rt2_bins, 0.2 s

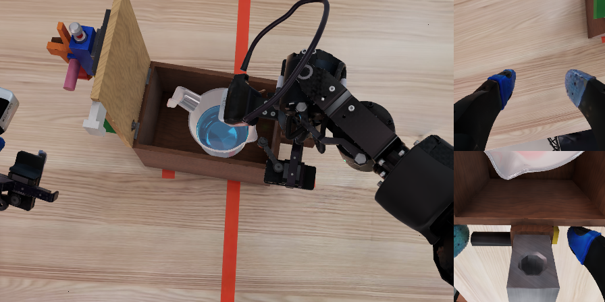R 329 -77 104, 1 -1 -100, 99 -12 1, 94. L 270 260 181, 48 -10 -87, -27 -96 -4, 48. Camera 128 1 819, 24 1 -97, 6 -100 0

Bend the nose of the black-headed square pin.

0 126 121 130 128 128 127 0 128 128 128 128 128 128 123
